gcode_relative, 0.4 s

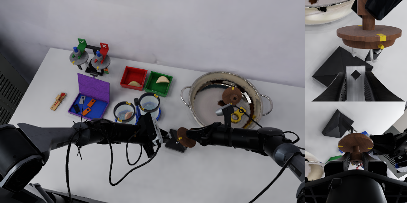R 299 -86 113, 14 84 -52, -61 49 63, 26. L 273 0 93, 27 -78 -56, -89 -42 16, 17. Camera 22 -10 796, 47 10 -88, 20 -98 0

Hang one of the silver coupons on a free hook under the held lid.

T1 G91 G1 X0.0 Y0.0 Z0.0 A0.0 B0.0 C0.0 S0.0
T2 G91 G1 X3.3 Y-8.7 Z-3.2 A2.4 B1.2 C-0.6 S10.5
